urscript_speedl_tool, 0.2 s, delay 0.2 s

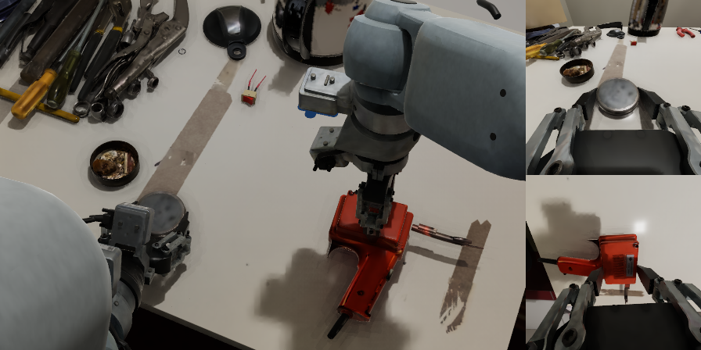R 143 892 538, 7 100 -3, 31 1 95, 58. L -134 943 580, 20 44 87, 97 0 -23, 69. Camera 952, 0 83 56, 100 0 0

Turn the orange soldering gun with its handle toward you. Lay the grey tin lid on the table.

speedl(in_tool([-0.001, 0.003, 0.033, 0.03, 0.00, 0.03]), a=5) # right
rq_move(153) # right
speedl(in_tool([0.000, 0.000, 0.000, 0.00, 0.00, 0.00]), a=5) # left
rq_move(109) # left
